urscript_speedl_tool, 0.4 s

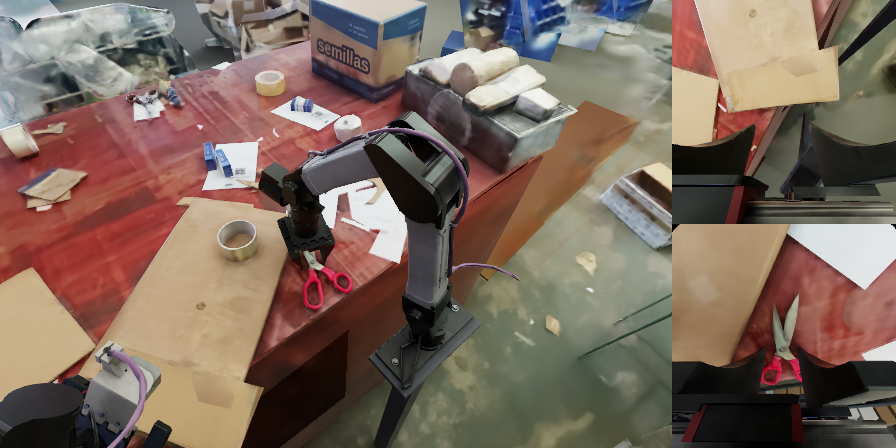R -60 682 493, -6 99 16, 93 0 37, 51. L -285 552 107, 8 77 63, 89 22 -39, 86. Camera 697, 0 75 66, 100 0 0

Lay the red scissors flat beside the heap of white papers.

speedl(in_tool([0.006, 0.002, -0.007, -0.01, 0.03, 0.02]), a=5) # right
rq_move(255) # right
speedl(in_tool([0.000, 0.000, 0.000, 0.00, 0.00, 0.00]), a=5) # left
rq_move(0) # left
